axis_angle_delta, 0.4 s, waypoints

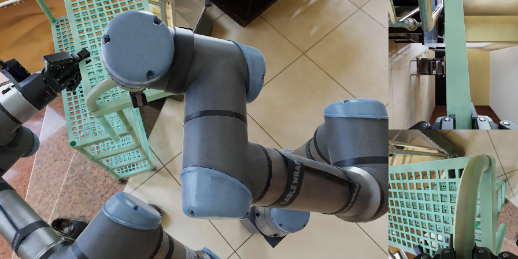R 480 -60 1066, 47 -8 -88, -80 39 -46, 17. L 652 -22 985, 7 -100 0, 0 0 100, 18. Camera 158 38 1580, 26 -22 -94, -65 -76 0

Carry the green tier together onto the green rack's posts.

right position: 2.3 3.3 -0.9; rotation: -0.02 -0.61 -0.79 0.8; gripper: 0.0
left position: 2.3 3.1 -0.9; rotation: 0.00 0.00 -1.00 0.9; gripper: 0.0
